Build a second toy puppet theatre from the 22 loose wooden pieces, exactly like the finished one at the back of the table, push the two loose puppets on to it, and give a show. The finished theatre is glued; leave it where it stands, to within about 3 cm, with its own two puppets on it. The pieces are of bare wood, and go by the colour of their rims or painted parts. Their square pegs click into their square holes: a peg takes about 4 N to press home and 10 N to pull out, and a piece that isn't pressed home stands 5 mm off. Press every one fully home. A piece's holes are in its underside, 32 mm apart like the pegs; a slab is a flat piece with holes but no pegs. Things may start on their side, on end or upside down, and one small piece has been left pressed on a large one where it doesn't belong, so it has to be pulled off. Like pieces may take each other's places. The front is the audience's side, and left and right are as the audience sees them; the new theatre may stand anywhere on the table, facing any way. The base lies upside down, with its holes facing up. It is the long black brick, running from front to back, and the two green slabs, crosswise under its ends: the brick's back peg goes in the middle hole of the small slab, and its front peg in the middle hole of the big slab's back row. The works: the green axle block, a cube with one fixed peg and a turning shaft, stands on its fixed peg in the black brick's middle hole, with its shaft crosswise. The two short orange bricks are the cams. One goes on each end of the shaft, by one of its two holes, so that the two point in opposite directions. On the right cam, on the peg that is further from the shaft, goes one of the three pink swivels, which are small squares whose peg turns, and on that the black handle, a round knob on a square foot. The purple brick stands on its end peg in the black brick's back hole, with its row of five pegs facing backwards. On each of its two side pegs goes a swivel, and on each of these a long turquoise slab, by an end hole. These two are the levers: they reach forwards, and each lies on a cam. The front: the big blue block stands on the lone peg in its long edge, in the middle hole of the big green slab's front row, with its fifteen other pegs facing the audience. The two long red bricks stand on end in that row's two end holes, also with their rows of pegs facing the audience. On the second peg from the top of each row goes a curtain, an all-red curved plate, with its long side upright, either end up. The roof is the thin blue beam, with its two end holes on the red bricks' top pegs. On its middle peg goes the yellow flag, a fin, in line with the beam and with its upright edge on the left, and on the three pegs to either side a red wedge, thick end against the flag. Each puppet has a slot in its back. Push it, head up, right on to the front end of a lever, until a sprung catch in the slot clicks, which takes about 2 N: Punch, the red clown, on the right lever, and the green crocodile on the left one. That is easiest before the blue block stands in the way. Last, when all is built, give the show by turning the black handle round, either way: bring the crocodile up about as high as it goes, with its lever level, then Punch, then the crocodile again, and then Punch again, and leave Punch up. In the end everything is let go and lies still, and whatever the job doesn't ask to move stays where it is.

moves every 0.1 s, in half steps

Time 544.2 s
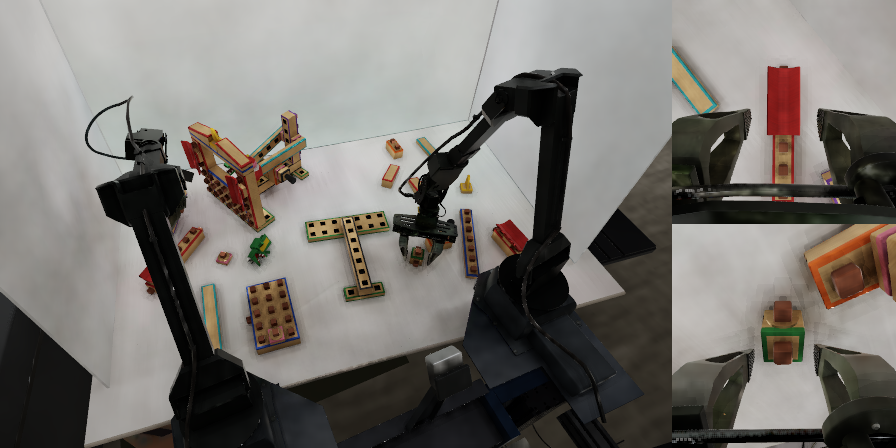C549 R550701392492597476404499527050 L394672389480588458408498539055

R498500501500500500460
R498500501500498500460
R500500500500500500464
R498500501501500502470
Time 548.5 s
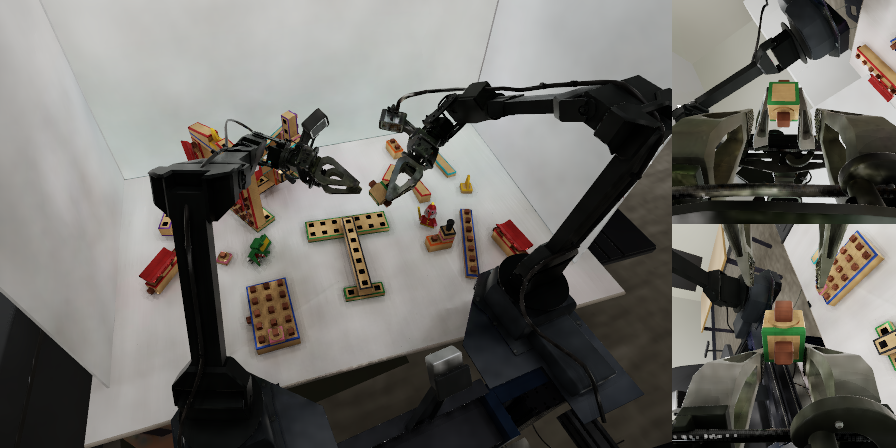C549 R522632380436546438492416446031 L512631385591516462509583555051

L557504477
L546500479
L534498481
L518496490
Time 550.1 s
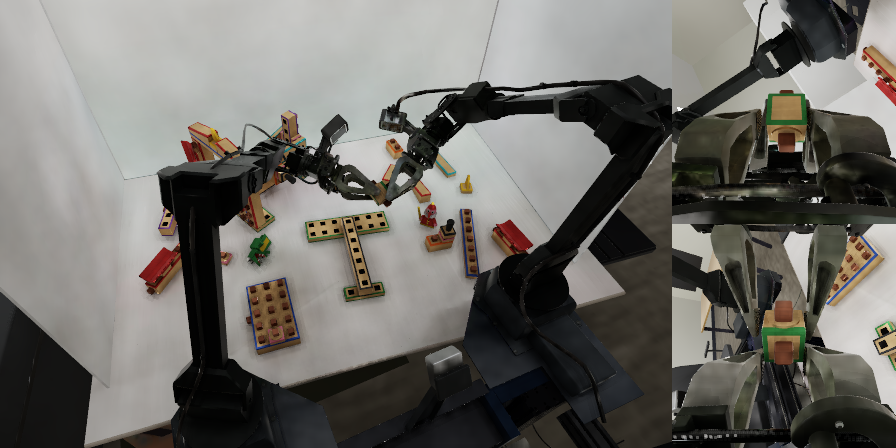C549 R522632380436545438492416447031 L520632381591516461509583556034

L502500499497500500463
L502498499499500498470
L500498500499500498470
L502498499499500498470
R503502500502500499514
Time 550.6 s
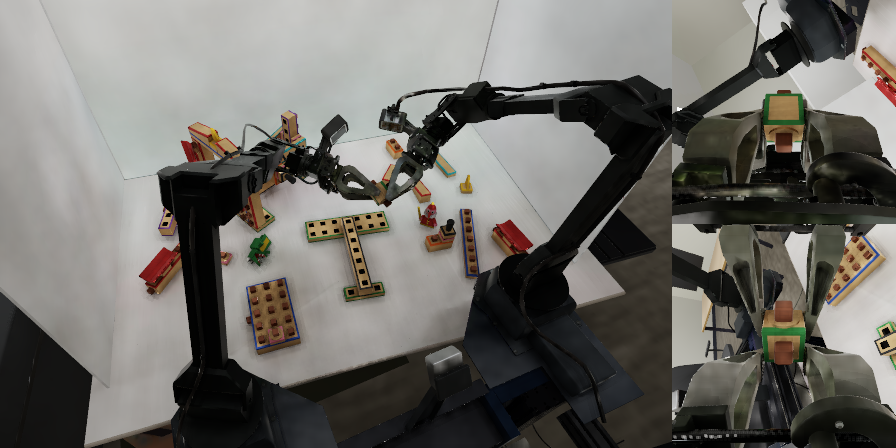C549 R522632380436545438492416447031 L520632381591516461509583556031

R501502502502500499513
R502502499500500500511
R502498499
L498504501
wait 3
R523484514497500500500
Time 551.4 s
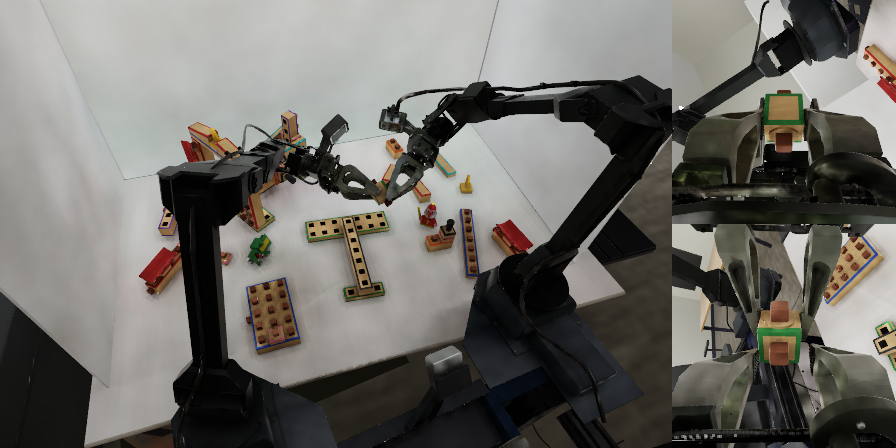C549 R523632380437546437492416447042 L521631381591515461510583555031

R545466530493500501500
R556436550497502500500
R555416558 L500502503500500503490
R535418541 L500512506485492510490
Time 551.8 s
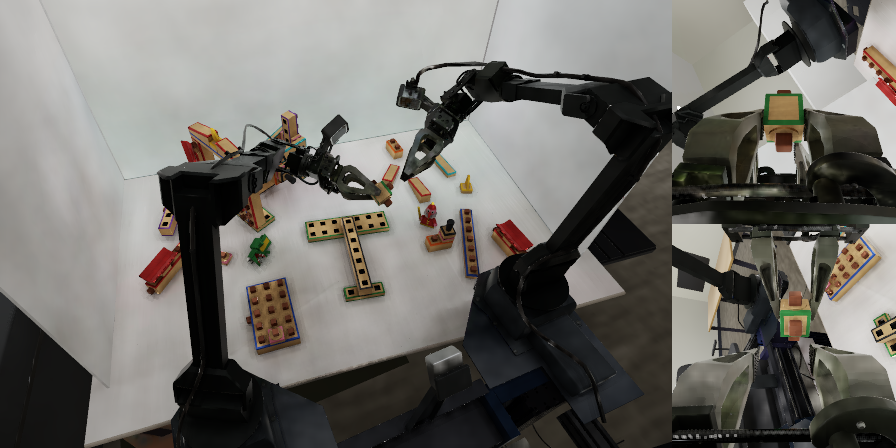C549 R532621387436544437492415449042 L521632381591516462508584554031

R518430524503498497500 L504520507473486518490
R503460510504498499500 L504536507450476530490
R498484507504500499500 L504546507433468536490
R497496505 L502556506419460541490
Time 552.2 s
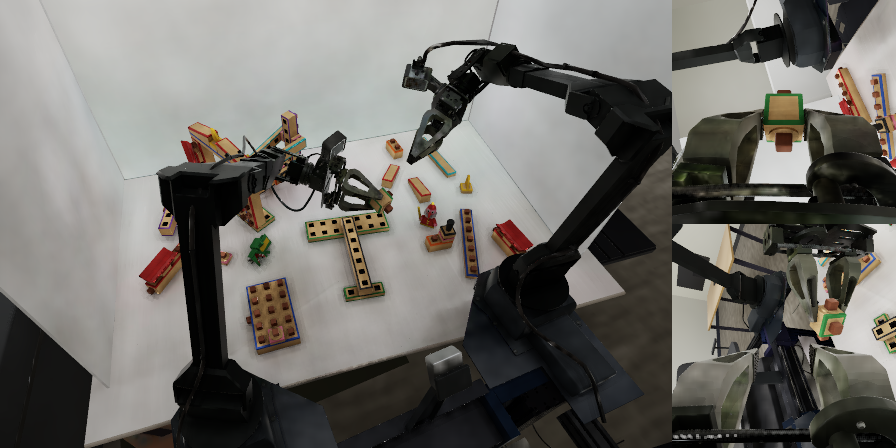C549 R533615389437545437492415447042 L521639382593522469484597520031

R497498503 L501562507410454543490
R497498503 L499564514406448541490
L496564520406444538490
L494564526410440533490
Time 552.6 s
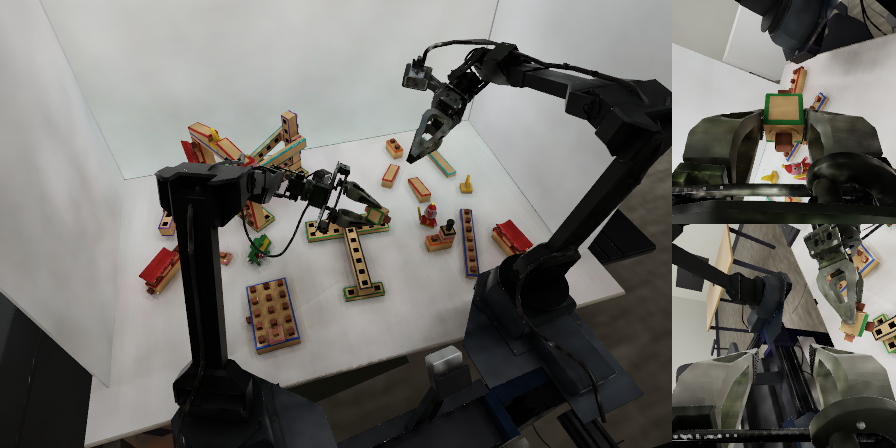C549 R533614390436545437492415447042 L521651384593532484464581454031

L492564531411438529490
L486562533413434525490
L481566533413430522490
L474576528415430515490
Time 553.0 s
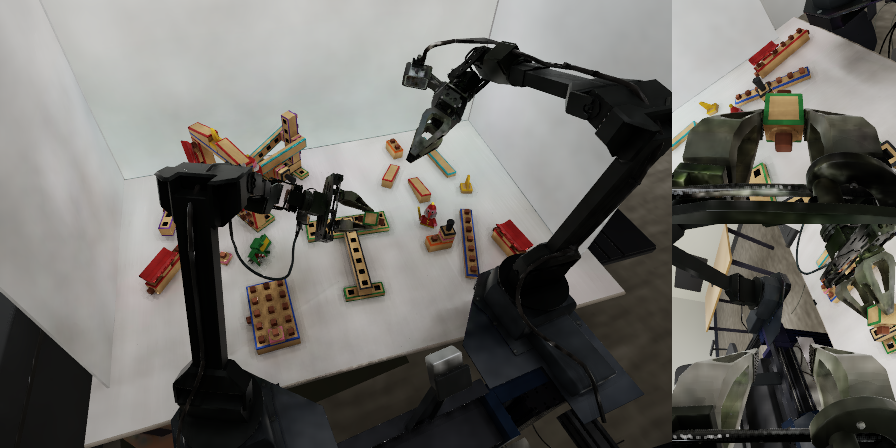C549 R533614390436546438491416447042 L519661390591542502485537408031

L470580523418430512490
L471594515436446508490
L471604509453462504490
L477592504473480499490
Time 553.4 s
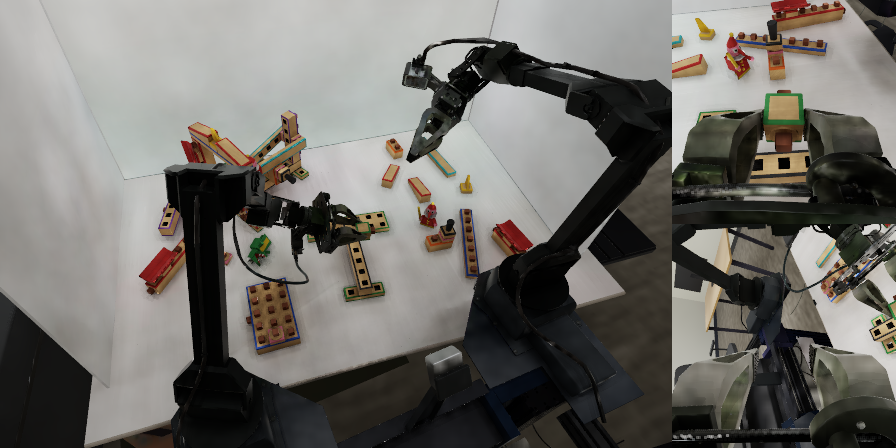C549 R533614390436546438491416447042 L515675394587548512513503401031

L483574499486492499490
L489546496493498501490
L494524500
L495510504
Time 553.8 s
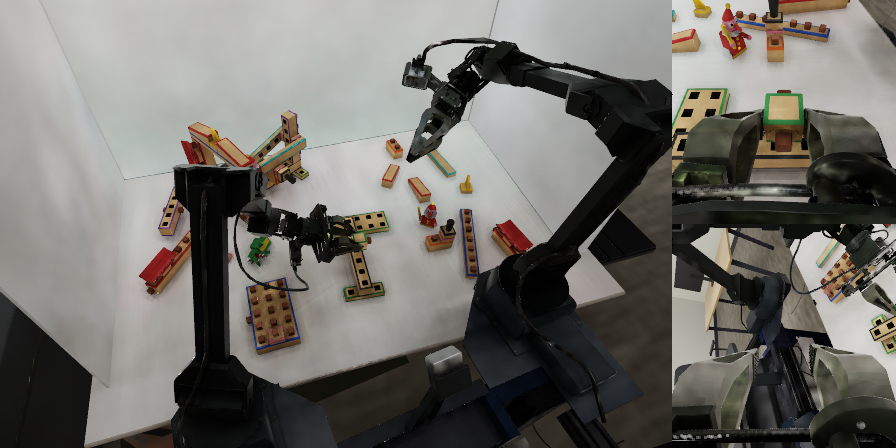C549 R533614390436546438491416447042 L514682393586549512515499401031

L495508504
L495508504
L495506504
L496504501
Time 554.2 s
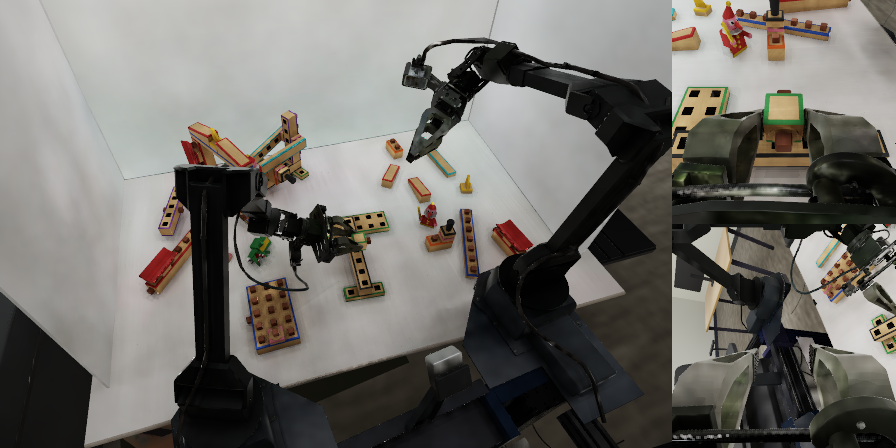C549 R533614390436546438491416447042 L514683393586549512515498401031

hold
hold
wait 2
L497506503500498497490
L494510505500498494490
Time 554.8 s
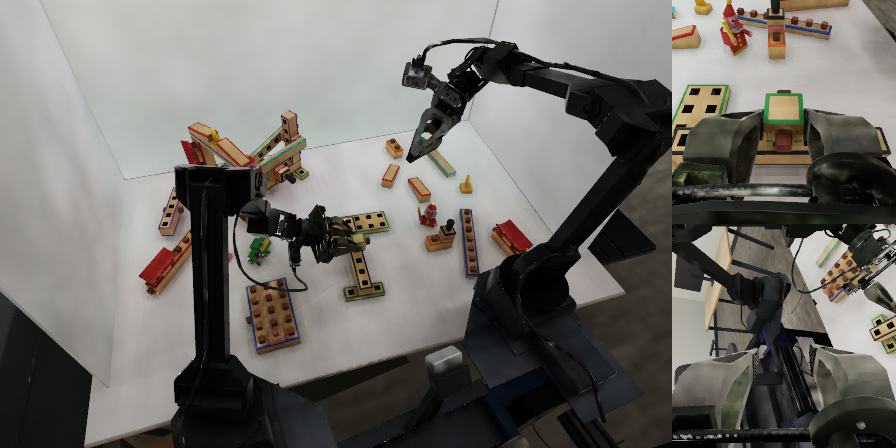C549 R533614390436546438491416447042 L513683393586549512515498401031

L492510507
L495506504
L501502502
L503502500
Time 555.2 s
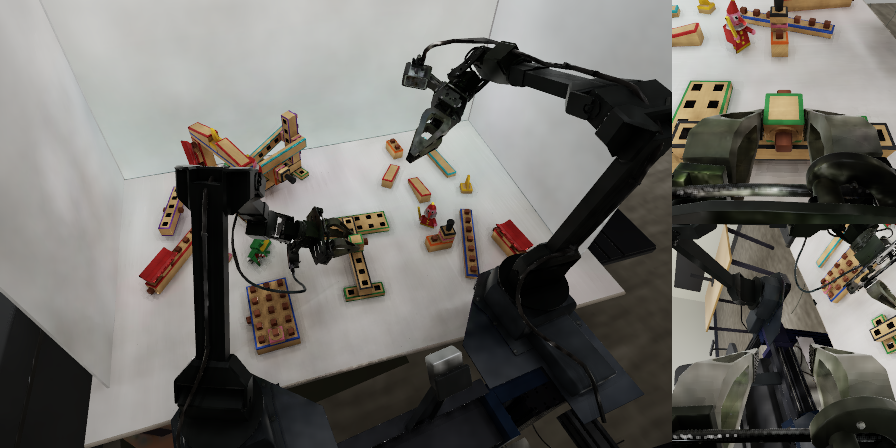C549 R533614390436546438491416447042 L512685394587547513516498401031

hold
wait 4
L502502499
L503502500
hold
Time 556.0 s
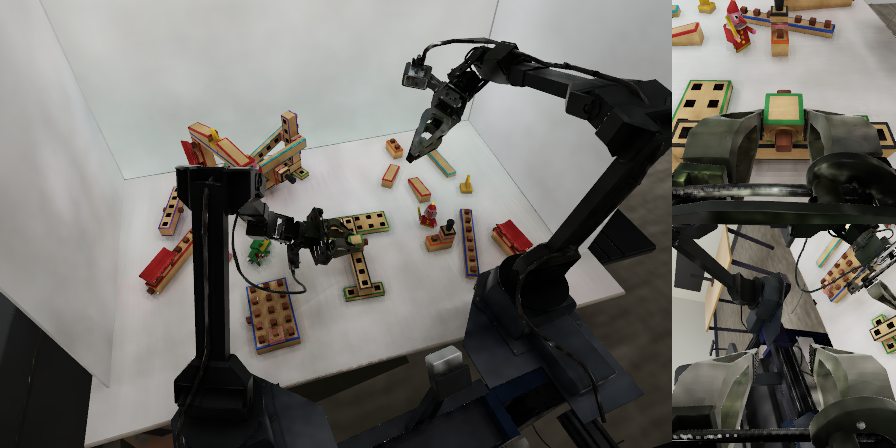C549 R533614390436546438491416447043 L512686394587547513516498401031

L500504500
hold
L500504500
hold
L500504500
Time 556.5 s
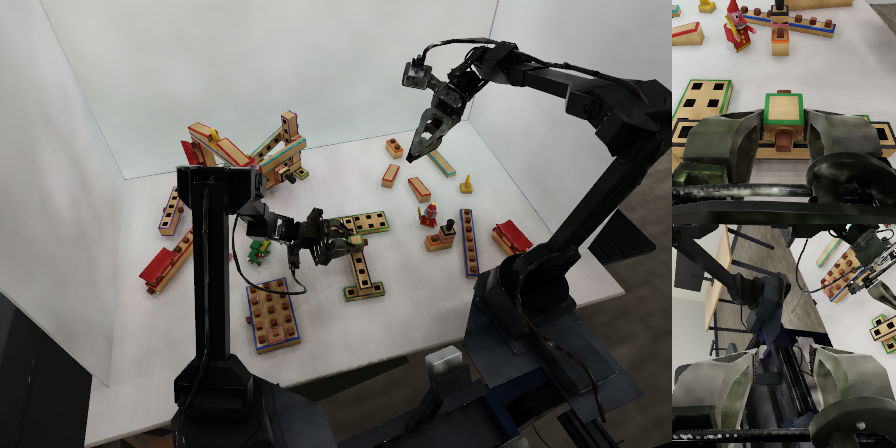C549 R533614390436546438491416447043 L512686394587547513516498401031

L500506500
L499506498
L499508498
L499504498
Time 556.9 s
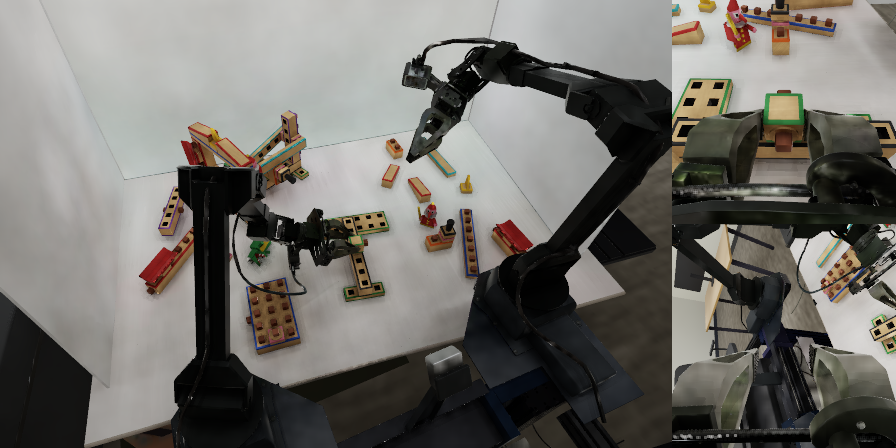C549 R533614390436546438491416447043 L512687394587547513516498401031

hold
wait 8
L502508496498500501490
L503516495498500504490
L502518493
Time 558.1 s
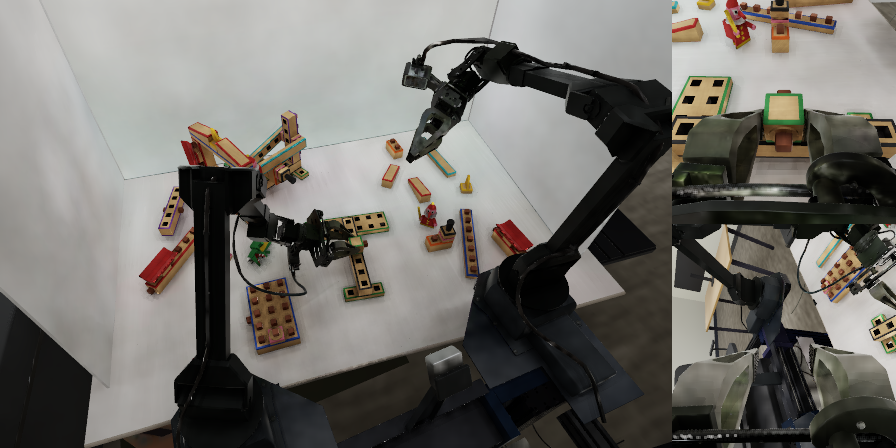C549 R533614390436546438491416447043 L512687394587547513516498401031

L502520493
L499522490495500504490
L500524487495502504490
L500524487493500504490
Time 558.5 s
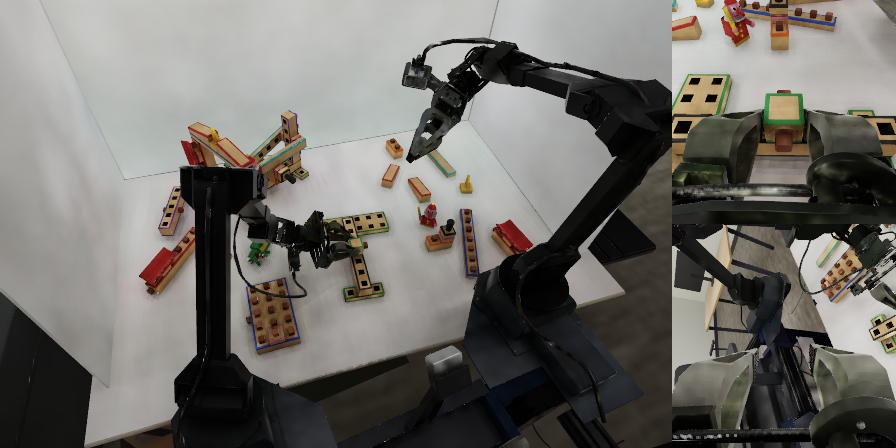C549 R533614390436546438491416447043 L513689394587548513516499401031

L498526486493500504490
L498524486494500505490
L497524487494500505490
L498524486494500505490
L500524487494502505490
L499516493495500504490
L502508496497500500490
L504502499
L504496502499498498490
L504498502
hold
L503498500
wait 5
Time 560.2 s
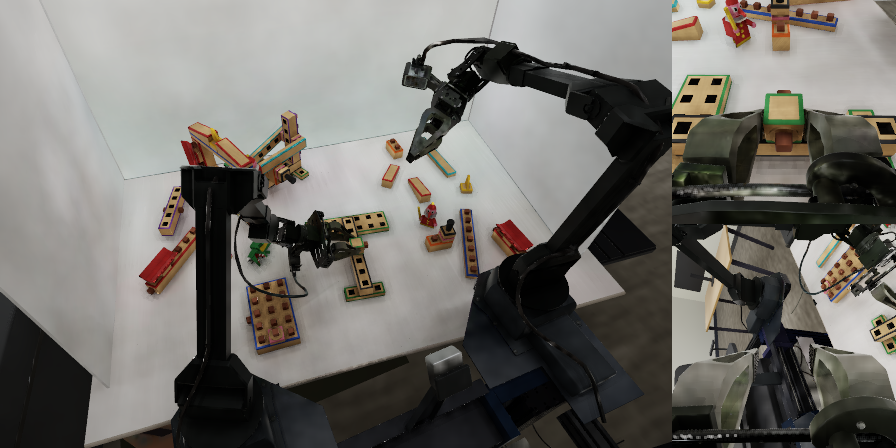C549 R533614390436546438491416447043 L513689394587548514516499401031

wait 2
L499500498500500500514
L500500497500500500514
L500500500500500500511
hold
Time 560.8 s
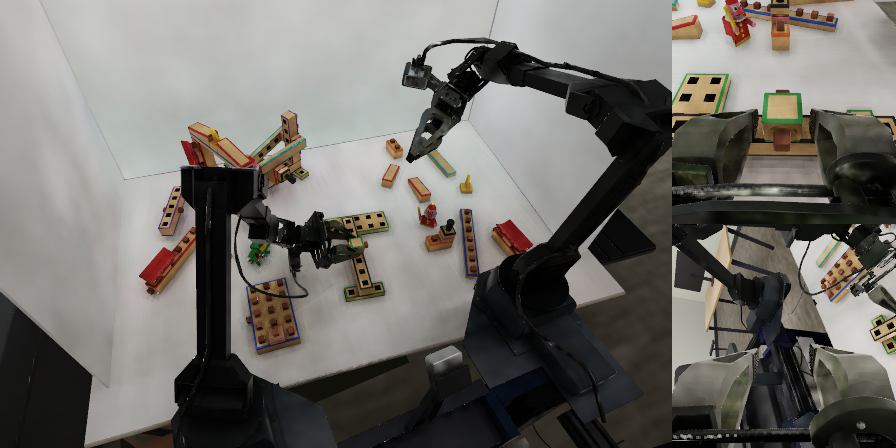C549 R533614390436546438491416447043 L513689394587548514517498401043

hold
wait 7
L474488501
L450478501502498499500
L419460501507496502500
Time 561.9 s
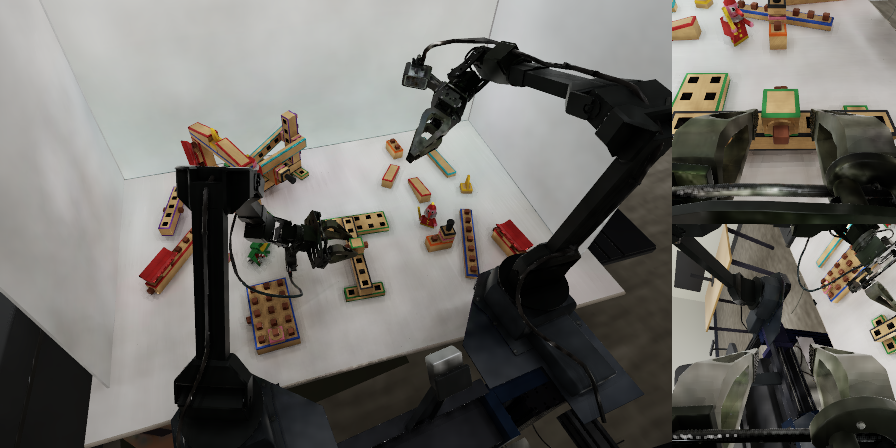C549 R533614390436546438491416447043 L509687393587548513515499401043

L395450498512496505500
L379442494534500518500
L366438489554504532500
L364442483568510545500
